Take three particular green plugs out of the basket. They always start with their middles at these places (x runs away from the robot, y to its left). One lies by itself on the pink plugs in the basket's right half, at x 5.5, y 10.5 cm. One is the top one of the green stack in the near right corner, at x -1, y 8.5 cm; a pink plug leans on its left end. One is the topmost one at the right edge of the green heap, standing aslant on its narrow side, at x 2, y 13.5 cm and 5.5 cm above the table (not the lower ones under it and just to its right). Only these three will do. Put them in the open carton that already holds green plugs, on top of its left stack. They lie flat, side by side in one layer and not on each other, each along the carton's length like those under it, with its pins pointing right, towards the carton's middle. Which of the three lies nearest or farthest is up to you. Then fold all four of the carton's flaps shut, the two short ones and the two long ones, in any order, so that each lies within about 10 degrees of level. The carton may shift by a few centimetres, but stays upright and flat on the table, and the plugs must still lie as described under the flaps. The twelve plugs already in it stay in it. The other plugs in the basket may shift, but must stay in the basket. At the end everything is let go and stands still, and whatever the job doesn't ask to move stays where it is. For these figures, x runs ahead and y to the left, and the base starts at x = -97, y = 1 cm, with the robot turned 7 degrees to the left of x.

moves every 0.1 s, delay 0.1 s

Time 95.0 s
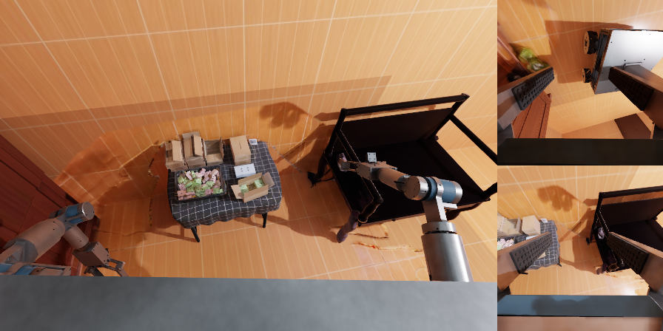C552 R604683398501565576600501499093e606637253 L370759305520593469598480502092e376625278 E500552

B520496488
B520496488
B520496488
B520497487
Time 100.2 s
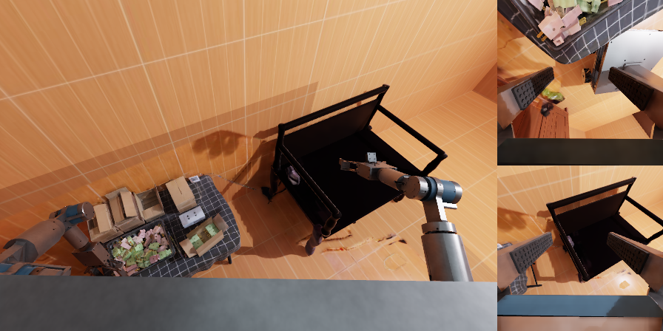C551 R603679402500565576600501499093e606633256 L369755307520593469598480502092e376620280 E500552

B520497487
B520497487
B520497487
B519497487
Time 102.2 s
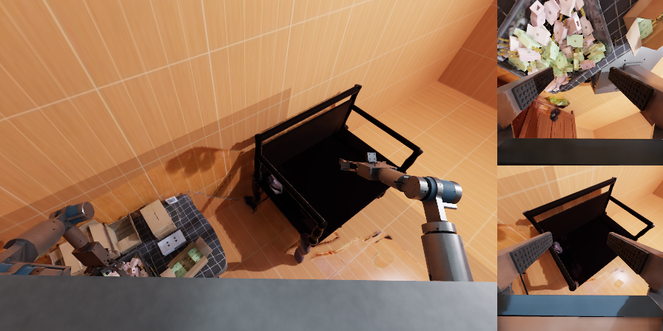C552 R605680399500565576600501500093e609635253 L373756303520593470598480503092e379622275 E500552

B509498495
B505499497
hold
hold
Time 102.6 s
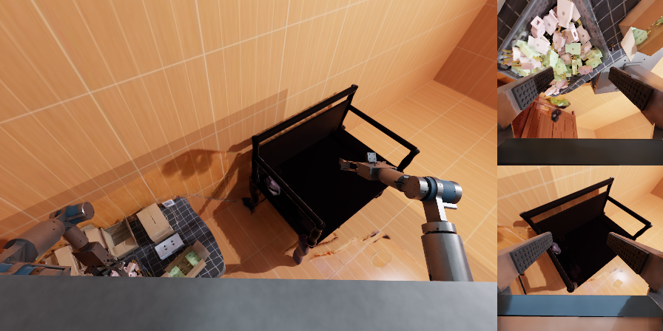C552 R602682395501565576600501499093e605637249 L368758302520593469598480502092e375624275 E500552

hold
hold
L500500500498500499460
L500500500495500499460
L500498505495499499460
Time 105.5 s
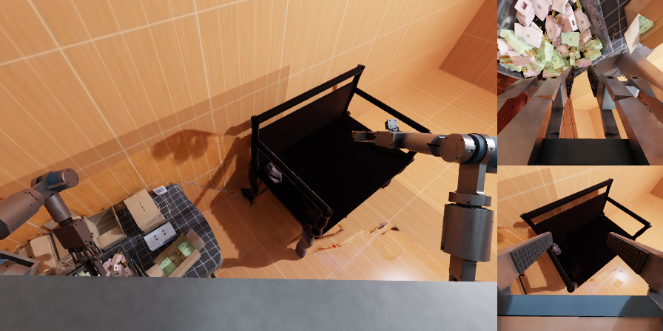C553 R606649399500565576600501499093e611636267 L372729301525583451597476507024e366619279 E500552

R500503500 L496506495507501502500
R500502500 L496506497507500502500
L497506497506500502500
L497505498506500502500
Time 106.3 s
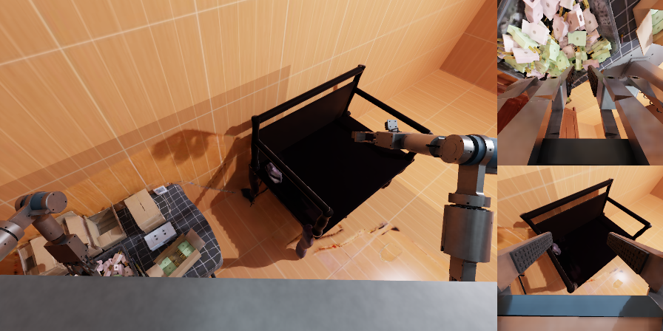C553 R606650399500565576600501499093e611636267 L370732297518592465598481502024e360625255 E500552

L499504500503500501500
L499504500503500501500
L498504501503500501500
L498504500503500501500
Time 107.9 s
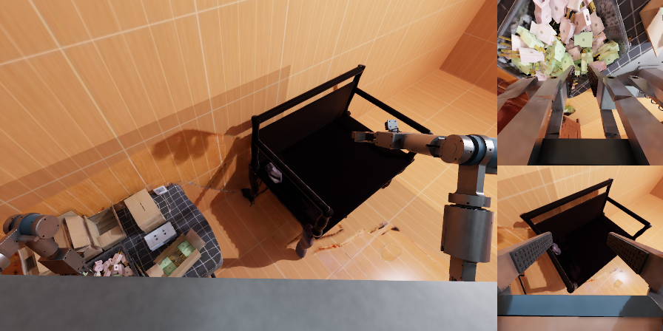C553 R606650399500565576600501499093e611636267 L368735294512597479599488499024e358626239 E500552

hold
hold
L503508501501501499500e503502502
L508523503502503499500e509506505
L510525503501503499500e511507506
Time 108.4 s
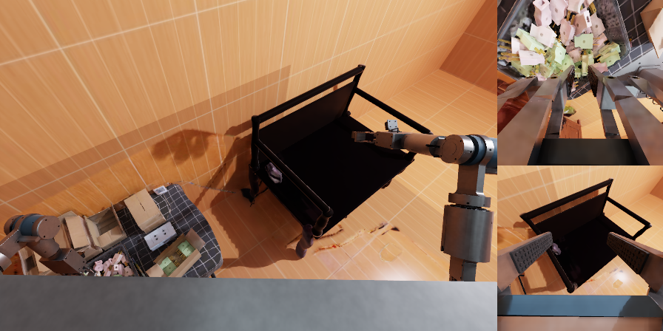C553 R606650399500565576600501499093e611636267 L369738295512597480599487498024e359626239 E500552

L506513502e506504505
L502502501
hold
hold
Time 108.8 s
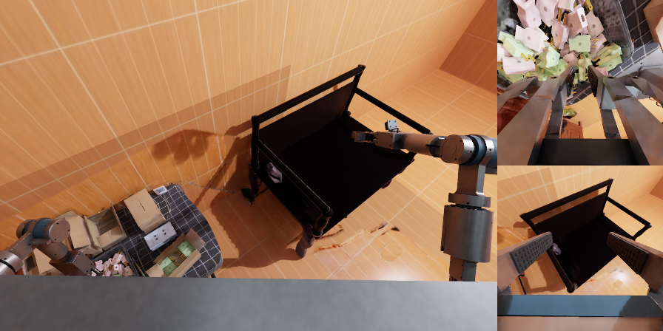C553 R606650399500565576600501499093e611636267 L371743295513597480599486496024e361628241 E500552

hold
L501505500
L503510499
L503512499499500500500
L503512500498499500500
L503509501
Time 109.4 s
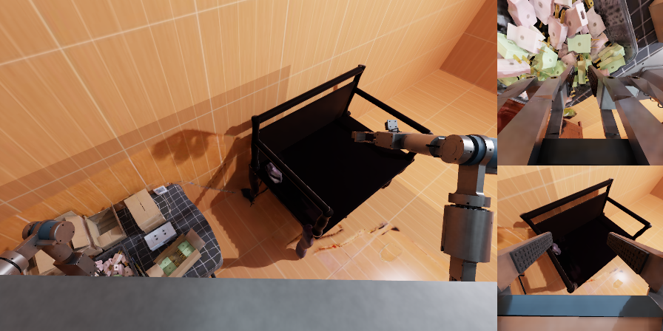C553 R606650399500565576600501499093e611636267 L372747295513597479599486496024e363629242 E500552

L502506500
L501503500
hold
L500500500500500500476
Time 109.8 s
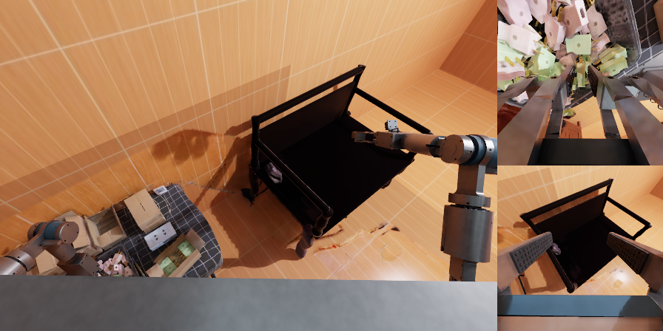C553 R606650399500565576600501499093e611636267 L372749295513597478599486497024e364630244 E500552

L500500500500500500476
L500499500500500500487
L500499500500500500487
L500500500500500500487
L499497496
L499493492
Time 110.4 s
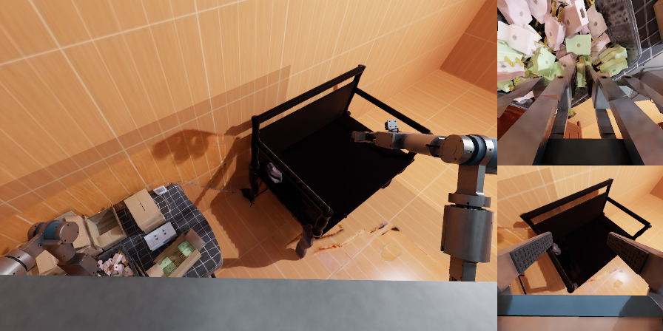C553 R606650399500565576600501499093e611636267 L373749295513597478599486497014e364630244 E500552

L499490492
L498487493
L499480496
L500476499
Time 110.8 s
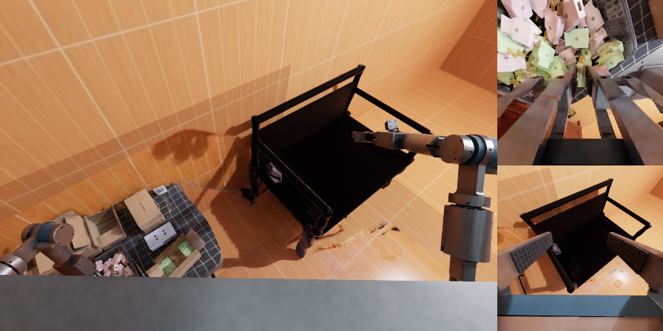C553 R606650399500565576600501499093e611636267 L373745293513597479599486497014e362629240 E500552

L500469499
L500464499
L504473502506498494490
L510483505512496489490
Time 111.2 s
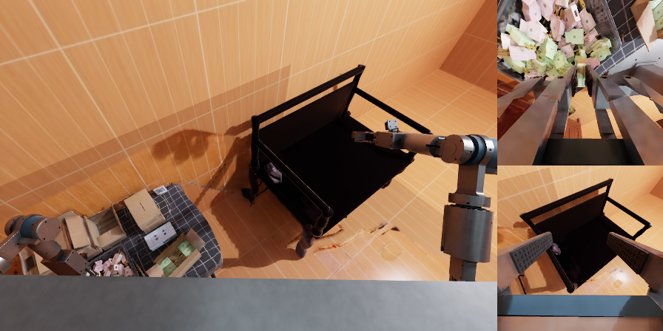C553 R606650399500565576600501499093e611636267 L373732293515597480599484497014e358626236 E500552

L507492501512518490490
L502498498511540493490
L499499499506525497490
L499499500501505500490
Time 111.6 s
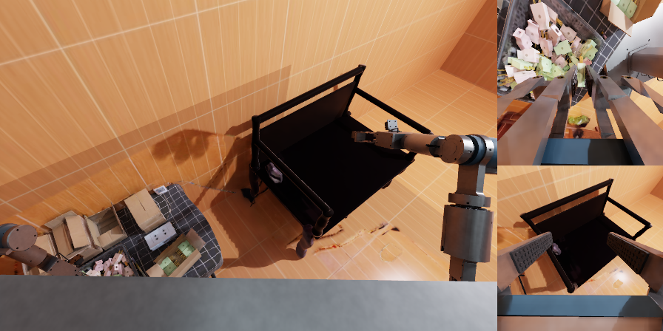C553 R606650399500565576600501499093e611636267 L375729294523597489590474464014e354622228 E500552

hold
hold
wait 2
L516504506503502497490e506505497
L556512522512506490490e522517491
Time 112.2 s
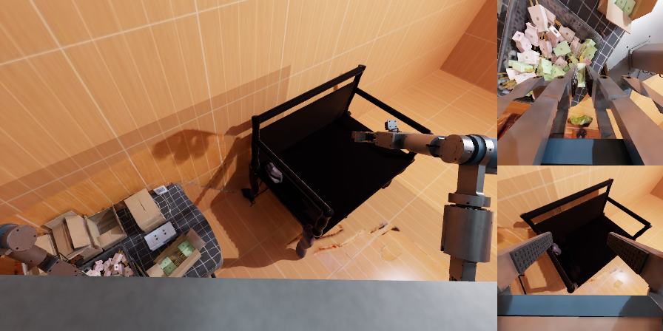C553 R606650399500565576600501499093e611636267 L376729294524597490588474461014e355622228 E500552

L597513539522510484490e540528484
L617504550527510482490e552531481
L606491549526507484490e551526485
L569487534518503490490e535515490
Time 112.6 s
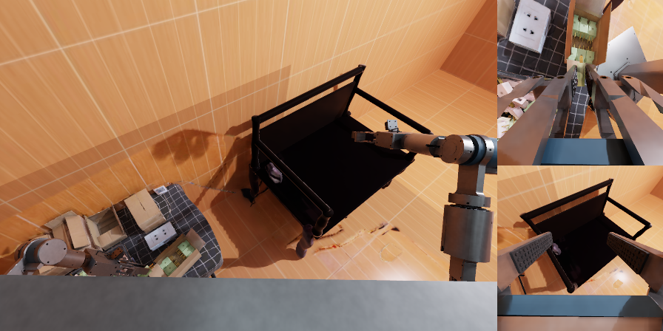C553 R606650399500565576600501499093e611636267 L415732311545588515575472440014e369631223 E500552

L527494514506501496490e514506497
L505499502
hold
hold
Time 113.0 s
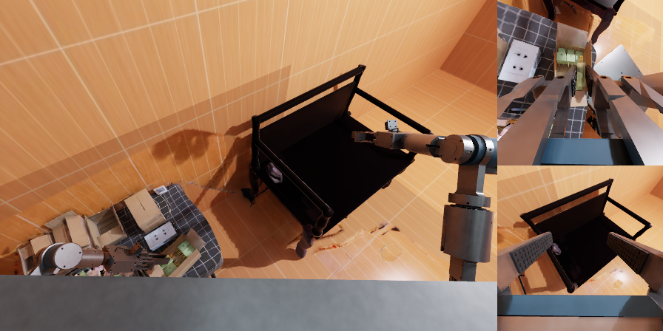C553 R606650399500565576600501499093e611636267 L428729317551583523572474436014e377635221 E500552

hold
L501510499500500501490e504502502
L502532496498501503490e509505509
L505546492496503504490e511508517
L505536494497503503490e509506516
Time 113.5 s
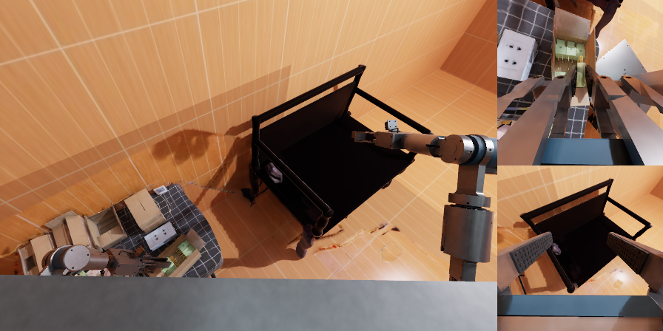C553 R606650399500565576600501499093e611636267 L428738315548585520572474436014e378636222 E500552

L503515498e504503507
L501502501
hold
hold
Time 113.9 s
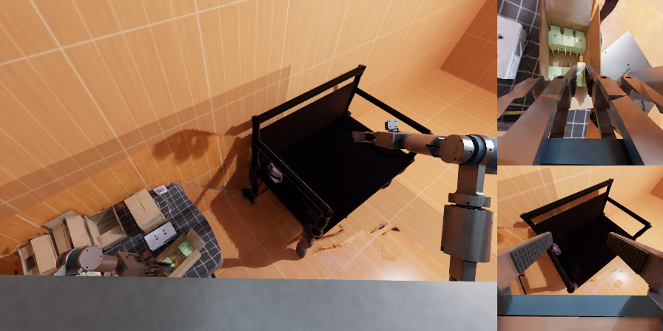C553 R606650399500565576600501499093e611636267 L429745313547587517571474435014e380637226 E500552

hold
L501501500
L501503500
L501503501
L501502501
L501502500
L501503500
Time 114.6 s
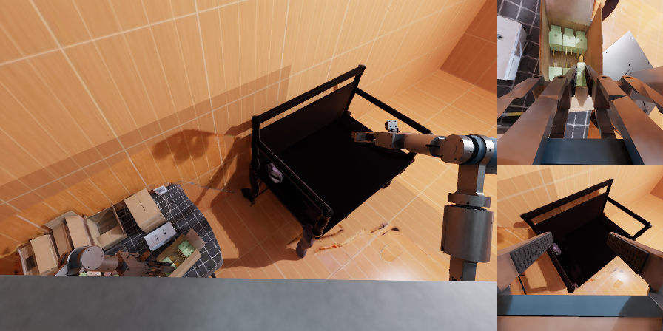C553 R606650399500565576600501499093e611636267 L429746314547587517571474435014e381638226 E500552

L502503500
L502503501
L501503501
L500503500
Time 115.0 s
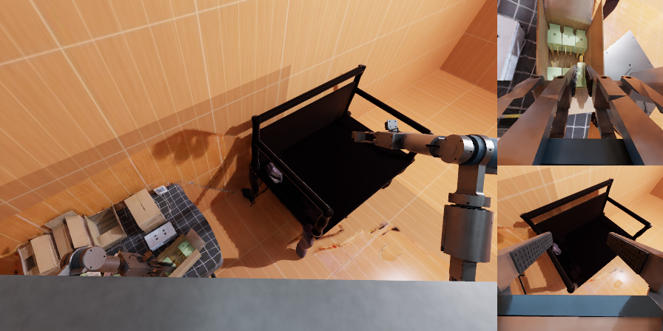C553 R606650399500565576600501499093e611636267 L430748314547587517571474435014e381638227 E500552

L500503500
L500503500
L500503501
L500500500
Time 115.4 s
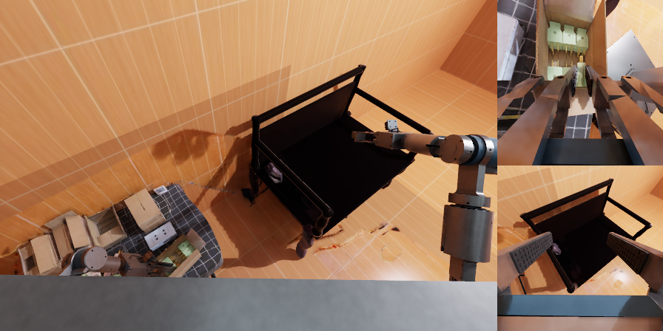C553 R606650399500565576600501499093e611636267 L430749314547586518571474435014e382638227 E500552

L500500500
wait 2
L495501504500500500517
L491501508500500500517
L489502509500500500514
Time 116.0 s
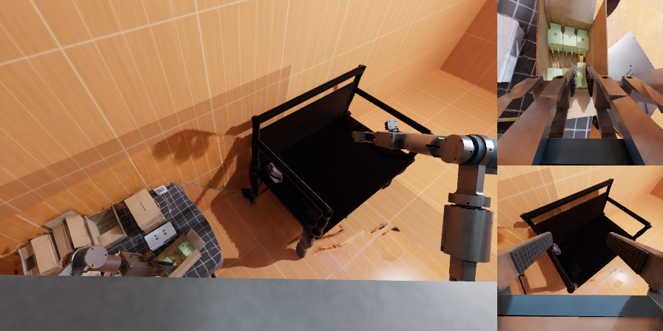C553 R606650399500565576600501499093e611636267 L430750315548586518571474435021e382638229 E500552

L492501508
L496500504
hold
L505499496
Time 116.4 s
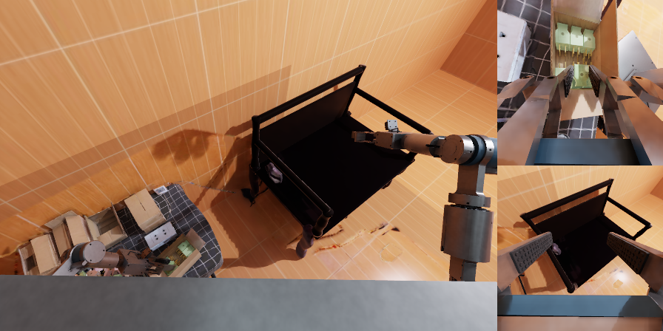C553 R606650399500565576600501499093e611636267 L427750317548586517571474435028e380638231 E500552

L509500492
L507500493
L506500495
L505500495
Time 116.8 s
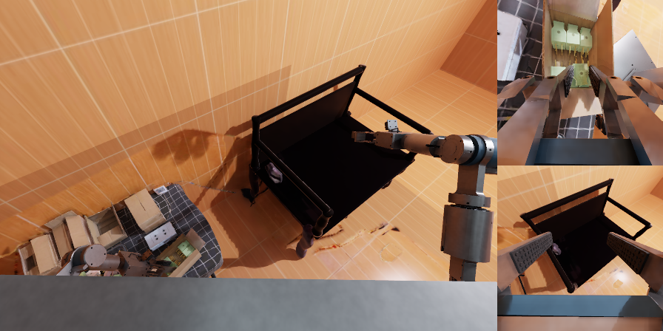C553 R606650399500565576600501499093e611636267 L428750315547586518571474435028e381638229 E500552

L498477501
L492454508
L488466501498500509507
L487482493496499517507
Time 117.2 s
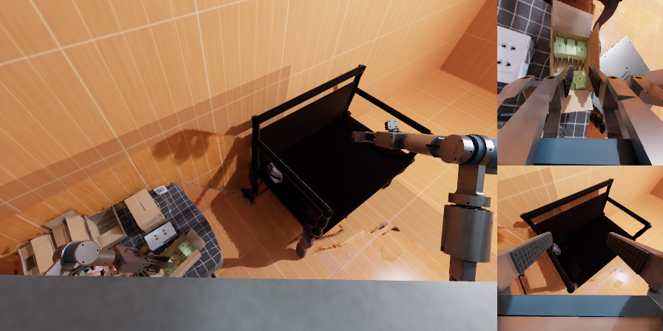C553 R606650399500565576600501499093e611636267 L428739317545587518572476435029e381637226 E500552

L494492495488479507505
L499498499483457495500
L501499500482451492500
L502499500482451492500
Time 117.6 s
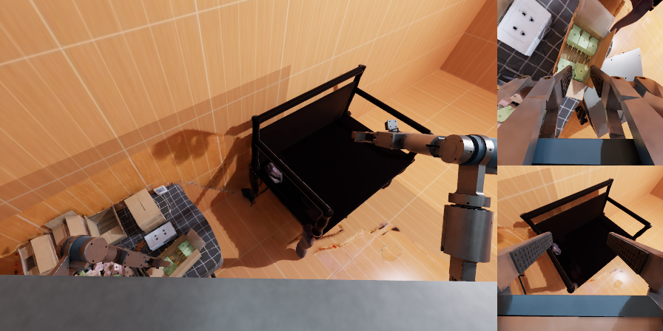C553 R606650399500565576600501499093e611636267 L425736315534593515592470477033e391640224 E500552

L502500501491474495500
L502500500498496499500
hold
hold
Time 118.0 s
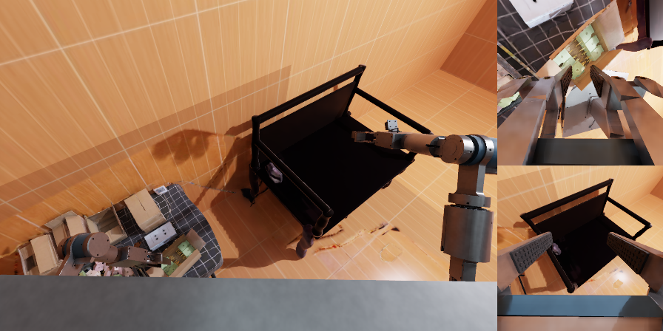C553 R606650399500565576600501499093e611636267 L425736315534593515592464512033e402642224 E500552

hold
hold
L500500500493479496500
L500500500485459493500
L502499500483454492500
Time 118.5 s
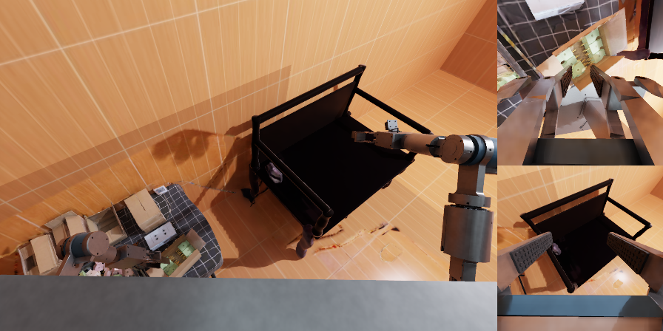C553 R606650399500565576600501499093e611636267 L424736315534593515586463535033e406642225 E500552

L500499501483454493500
L501499501483454492500e522498508
L502499501484454492500e515498506
L501500500483454493500
